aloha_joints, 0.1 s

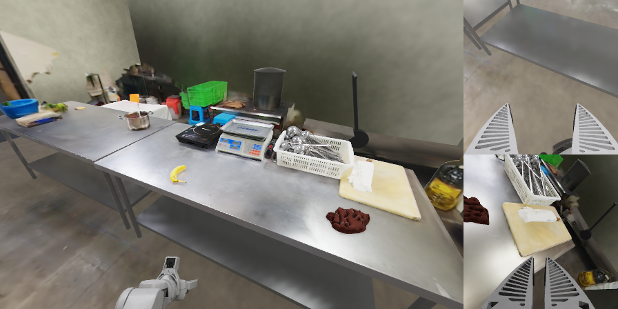R joints -75 -68 47 -61 6 4 58, 483 -776 231, 78 -6 -63, 40 -72 56, 21. L joints 67 0 0 -102 0 54 1, 447 231 -197, 52 1 -85, 0 -100 -1, 119. Base. Head 0 30. Camera 45 24 646, 86 -1 -50, -1 -100 0
[1.172, -0.001, 0.006, -1.782, 0.007, 0.935, 0.011, 0.99, -1.302, -1.182, 0.814, -1.068, 0.102, 0.063, 1.020, 0.18, 0.000, 0.000, 0.000, 0.000, 0.524]

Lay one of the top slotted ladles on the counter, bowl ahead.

[1.172, -0.001, 0.006, -1.782, 0.007, 0.935, 0.011, 0.99, -1.302, -1.182, 0.814, -1.068, 0.102, 0.064, 1.019, 0.18, 0.009, -0.003, 0.016, 0.000, 0.524]
